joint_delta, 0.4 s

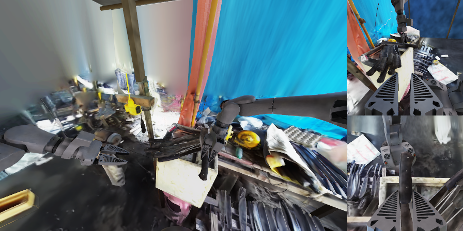R joints 51 -59 -117 -103 -1 32 63, 453 -170 32, -8 20 -98, 30 94 17, 36. L joints 95 69 -41 -104 -40 -2 -78, 380 263 139, 19 -82 -55, -98 -15 -13, 36. Base. Camera 57 24 563, 87 0 -50, 0 -100 0

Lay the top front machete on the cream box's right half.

R512514469510496503475480 B500500500
